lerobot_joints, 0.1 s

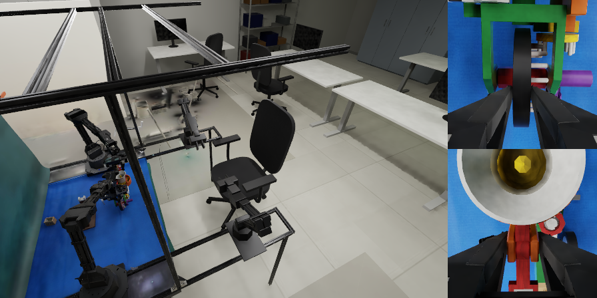R joints 34 -10 33 -10 54 40, -155 -180 152, 0 25 -97, 100 -4 -1, 21. L joints -15 17 7 4 45 -16, -115 6 107, -1 -25 -97, -100 3 0, 14. Camera -346 1033 1182, -32 -70 -63, -91 42 0
{"right_j1.pos": 33.9, "right_j2.pos": -9.8, "right_j3.pos": 32.9, "right_j4.pos": -10.3, "right_j5.pos": 54.0, "right_j6.pos": 40.1, "right_grip.pos": 32, "left_j1.pos": -15.4, "left_j2.pos": 17.0, "left_j3.pos": 7.2, "left_j4.pos": 4.3, "left_j5.pos": 45.1, "left_j6.pos": -15.5, "left_grip.pos": 21}

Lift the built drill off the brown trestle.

{"right_j1.pos": 34.2, "right_j2.pos": -9.2, "right_j3.pos": 33.7, "right_j4.pos": -10.9, "right_j5.pos": 52.5, "right_j6.pos": 40.8, "right_grip.pos": 0, "left_j1.pos": -15.5, "left_j2.pos": 17.5, "left_j3.pos": 7.6, "left_j4.pos": 4.5, "left_j5.pos": 44.0, "left_j6.pos": -16.1, "left_grip.pos": 0}
